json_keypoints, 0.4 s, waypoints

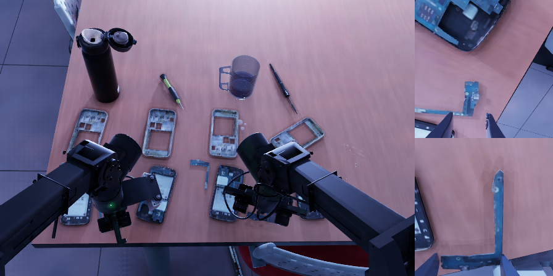R 286 -187 46, 0 0 -100, -39 -92 0, 46. L 303 121 49, -2 1 -100, -97 -24 1, 27. Camera 1 4 868, 51 -10 -86, -10 -99 6
{"right": {"points": [285.5, -186.8, 165.7, 298.6, -156.5, 45.7, 272.8, -217.3, 45.7]}, "left": {"points": [305.5, 119.5, 169.0, 280.6, 115.1, 49.3, 326.3, 126.5, 48.7]}}

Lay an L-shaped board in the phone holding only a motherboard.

{"right": {"points": [299.0, -141.3, 165.9, 308.9, -113.0, 45.8, 286.9, -169.6, 46.1]}, "left": {"points": [305.4, 119.7, 169.2, 280.5, 115.3, 49.5, 326.6, 126.7, 48.9]}}
